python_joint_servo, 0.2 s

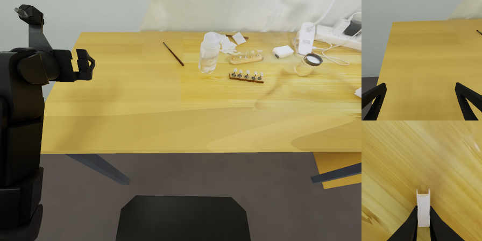R joints -67 70 79 -53 -67 60 47, 538 -545 13, 20 21 -96, 70 -71 -1, 15. L joints 13 -27 1 119 24 11 -75, 563 310 95, 82 0 -58, 0 -100 0, 99. Torso joints 140. Base. Camera 221 24 386, 51 0 -86, 1 -100 1
right.servo_j([-1.162, 1.217, 1.373, -0.927, -1.173, 1.042, 0.823])
right.gripper.move(0.015)
left.servo_j([0.221, -0.465, 0.023, 2.076, 0.423, 0.194, -1.301])
left.gripper.move(0.099)
torso.move(0.140)
base.move(0.000, 0.000, 0.000)

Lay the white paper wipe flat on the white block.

right.servo_j([-1.169, 1.219, 1.373, -0.928, -1.194, 1.039, 0.853])
right.gripper.move(0.014)
